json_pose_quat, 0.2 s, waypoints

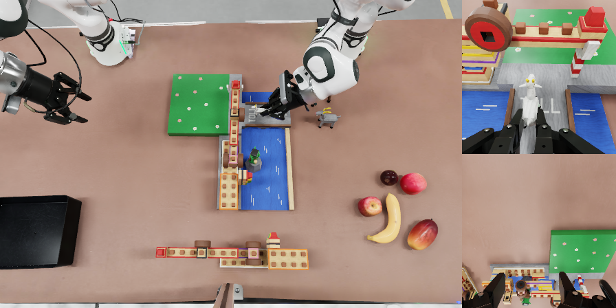R 462 -404 333, -1 48 -88, -100 0 1, 68. L 341 148 87, 0 -71 -70, -100 0 0, 19. Camera 855 34 1047, -33 -1 -94, 0 100 -2
{"right": {"position": [0.462, -0.404, 0.333], "rotation": [0.170, -0.684, 0.687, 0.177], "gripper": 0.068}, "left": {"position": [0.341, 0.148, 0.087], "rotation": [0.273, 0.651, -0.653, 0.275], "gripper": 0.019}}

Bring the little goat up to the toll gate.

{"right": {"position": [0.462, -0.404, 0.332], "rotation": [0.170, -0.685, 0.686, 0.179]}, "left": {"position": [0.343, 0.149, 0.087], "rotation": [0.275, 0.652, -0.651, 0.274], "gripper": 0.000}}
